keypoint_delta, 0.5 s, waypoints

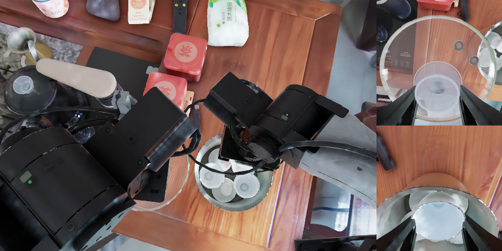R 113 517 71, -1 100 -1, 97 1 -22, 54. L -74 417 32, 2 99 16, 99 0 -12, 51. Camera 630, 1 97 24, 100 -1 0

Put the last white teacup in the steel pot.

R497512502511502498499500501 L500500500494500501506500499
